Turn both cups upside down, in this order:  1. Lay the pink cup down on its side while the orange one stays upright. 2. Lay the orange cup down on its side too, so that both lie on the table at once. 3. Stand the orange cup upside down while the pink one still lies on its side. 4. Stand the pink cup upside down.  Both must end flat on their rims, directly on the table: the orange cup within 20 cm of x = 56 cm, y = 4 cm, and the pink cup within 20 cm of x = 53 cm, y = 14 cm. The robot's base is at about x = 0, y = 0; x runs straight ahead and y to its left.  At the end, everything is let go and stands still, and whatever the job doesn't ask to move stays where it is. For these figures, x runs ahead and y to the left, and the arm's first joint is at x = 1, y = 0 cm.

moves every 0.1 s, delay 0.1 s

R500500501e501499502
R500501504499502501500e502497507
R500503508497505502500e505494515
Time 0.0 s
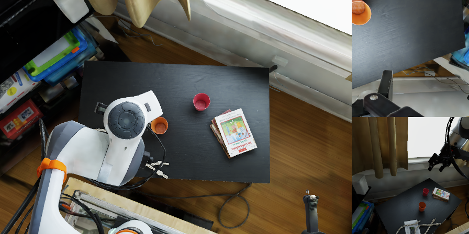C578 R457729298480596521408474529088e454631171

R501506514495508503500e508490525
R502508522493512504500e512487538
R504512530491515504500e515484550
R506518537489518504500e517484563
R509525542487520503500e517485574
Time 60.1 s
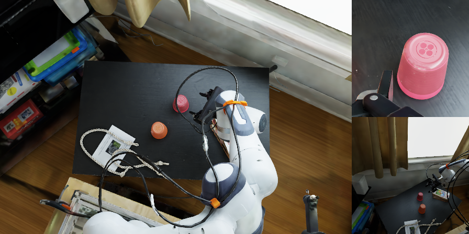C578 R513837334433564536547499588088e532705238

R498501497
hold
hold
hold
hold
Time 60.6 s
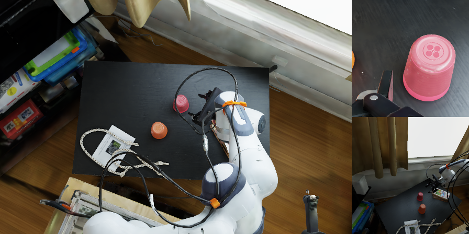C578 R512837333432564536548501588088e532704238

hold
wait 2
R500502501
R500502501
R500502501
hold
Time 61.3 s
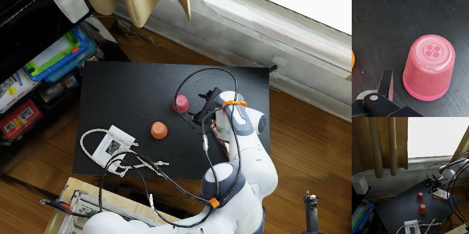C578 R512837333432564536547501588088e532704238

hold
hold
hold
hold
hold
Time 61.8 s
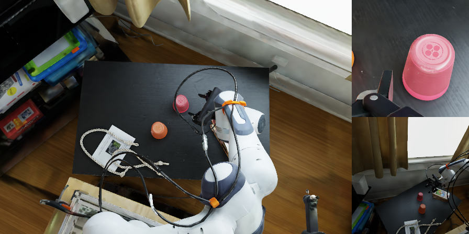C578 R512837333433565536547500588088e532704238

hold
hold
hold
hold
hold
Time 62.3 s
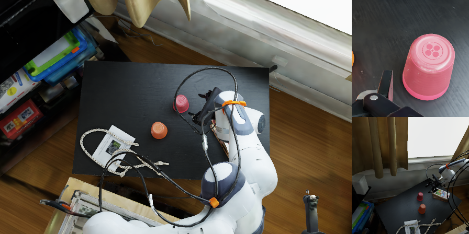C578 R512837333433565536548500588088e532704238

hold
hold
hold
hold
hold
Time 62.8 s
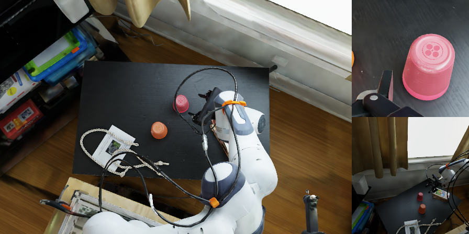C578 R512837333433565536548500588088e532704238

done
